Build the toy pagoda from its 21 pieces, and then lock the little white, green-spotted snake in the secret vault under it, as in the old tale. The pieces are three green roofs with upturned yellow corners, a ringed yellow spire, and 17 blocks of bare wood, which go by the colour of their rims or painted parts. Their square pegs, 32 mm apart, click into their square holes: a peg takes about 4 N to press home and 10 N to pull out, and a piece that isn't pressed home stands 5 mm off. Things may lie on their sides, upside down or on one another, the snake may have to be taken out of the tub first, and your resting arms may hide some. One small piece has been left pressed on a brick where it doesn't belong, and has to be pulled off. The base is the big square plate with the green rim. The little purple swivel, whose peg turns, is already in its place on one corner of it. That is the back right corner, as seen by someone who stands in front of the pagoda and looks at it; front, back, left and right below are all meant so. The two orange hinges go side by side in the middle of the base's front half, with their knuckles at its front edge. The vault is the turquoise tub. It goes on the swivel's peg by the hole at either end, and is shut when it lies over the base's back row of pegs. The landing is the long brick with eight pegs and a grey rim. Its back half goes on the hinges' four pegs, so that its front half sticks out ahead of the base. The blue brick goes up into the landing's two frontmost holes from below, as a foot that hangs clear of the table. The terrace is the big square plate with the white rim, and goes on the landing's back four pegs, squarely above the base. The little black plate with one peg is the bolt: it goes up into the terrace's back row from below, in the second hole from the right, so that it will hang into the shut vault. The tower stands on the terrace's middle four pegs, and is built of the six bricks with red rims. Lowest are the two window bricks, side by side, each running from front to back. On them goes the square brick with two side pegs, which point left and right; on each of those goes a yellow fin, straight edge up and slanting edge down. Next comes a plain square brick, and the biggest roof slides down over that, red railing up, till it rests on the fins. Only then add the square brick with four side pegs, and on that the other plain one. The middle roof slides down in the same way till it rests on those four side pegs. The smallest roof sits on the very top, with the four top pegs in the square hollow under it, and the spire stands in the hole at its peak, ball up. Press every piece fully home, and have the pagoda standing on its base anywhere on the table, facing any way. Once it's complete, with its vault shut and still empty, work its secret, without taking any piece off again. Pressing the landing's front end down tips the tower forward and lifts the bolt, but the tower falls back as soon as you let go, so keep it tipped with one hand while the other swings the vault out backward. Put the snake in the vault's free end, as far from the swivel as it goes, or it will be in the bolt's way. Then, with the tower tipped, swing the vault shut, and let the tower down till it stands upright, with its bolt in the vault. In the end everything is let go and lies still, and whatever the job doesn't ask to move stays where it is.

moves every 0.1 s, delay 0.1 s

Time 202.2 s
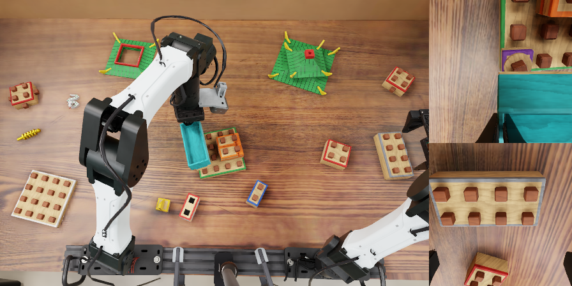C569 R618687313488599500507501400094 L482689334493598484527486405004

L501502501498502498497
L500502501
L500502502
L499502502
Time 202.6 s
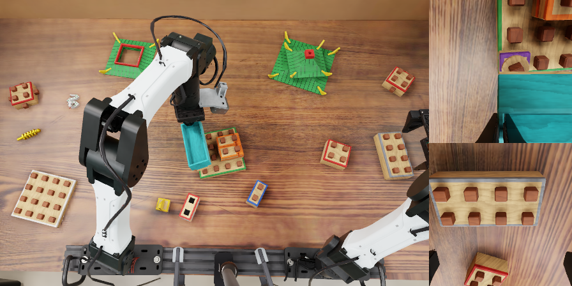C569 R618687313488599500507501400094 L483689334494598483526485405004

L499502502
L499502502
L499502502
L499502502
L499502502
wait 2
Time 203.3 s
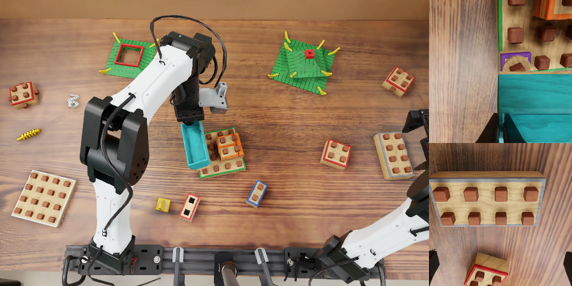C569 R618687313488599500507501400094 L483689334494598482525484404004

hold
hold
L501502500
L501504499
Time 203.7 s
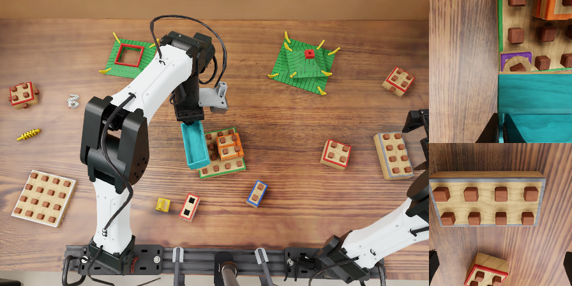C569 R618687313488599500507501400094 L483689334494598482525484404004

L502506499
L502507498
L501507497
L501506496
L500506495
L500506495
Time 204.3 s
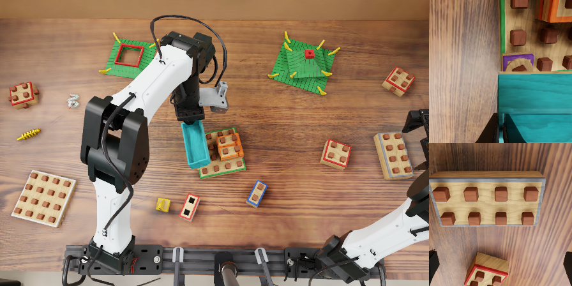C569 R618687313488599500507501400094 L483689335495598483525484404004

L500506495
L500506495
L500506495
L500506495
L500506495
L500506495
L500506495
L500504496
L501502498
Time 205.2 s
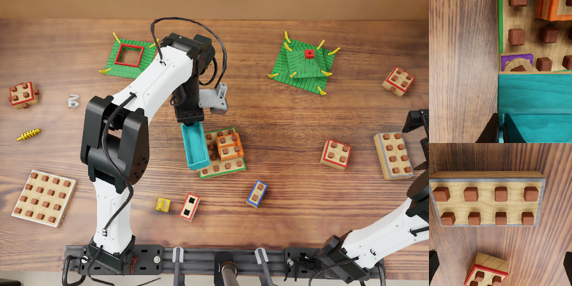C569 R618687313488599500507501400094 L483690334494598482525484404004

L501502498
L501502499
L500502499
L500502499
L500502499
L501502498
L501502498
L500501498
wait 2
L500502499
L500503499
L500504500
L499504499
L499503499
